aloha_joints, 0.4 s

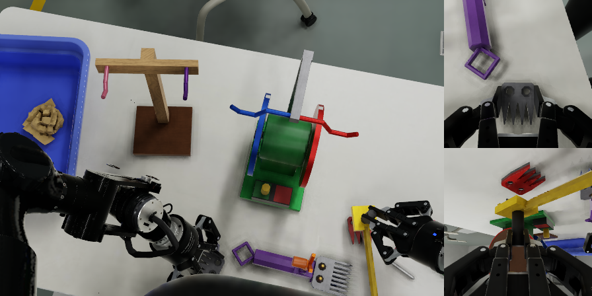R joints 34 -36 14 58 -131 -13 27, 366 -178 92, 37 66 -65, -87 48 -1, 18. L joints -57 15 26 -72 -35 2 19, 215 85 13, -9 -51 -86, -98 19 -1, 46. Camera 78 32 1034, 35 9 -93, 25 -97 0
[-0.990, 0.260, 0.459, -1.257, -0.608, 0.027, 0.334, 0.53, 0.589, -0.629, 0.240, 1.019, -2.286, -0.226, 0.471, 0.20]

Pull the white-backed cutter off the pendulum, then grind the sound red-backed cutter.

[-0.986, 0.256, 0.457, -1.245, -0.610, 0.021, 0.344, 0.70, 0.589, -0.629, 0.240, 1.019, -2.286, -0.226, 0.471, 0.00]
